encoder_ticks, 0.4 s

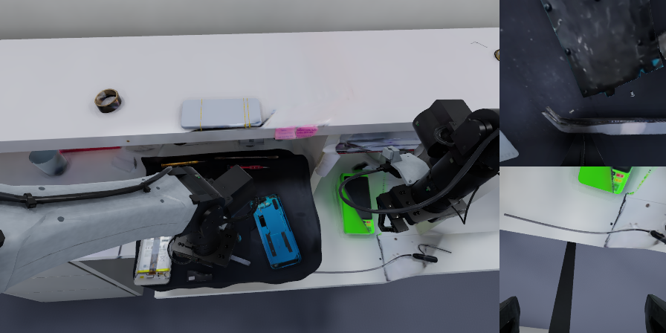R joints -1 84 58 -65 0 -13, 237 -315 102, -1 0 -100, 21 -98 0, 82. L joints -49 112 69 -48 1 -29, 215 56 10, -3 0 -100, -33 -94 1, 1. Camera 55 -1 570, 56 -6 -83, -6 -100 3
2038,3007,2712,1309,2049,1902,82,1491,3325,2829,1505,2063,1713,1

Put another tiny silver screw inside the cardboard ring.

2038,3007,2712,1309,2049,1902,81,1491,3250,2825,1506,2064,1713,0
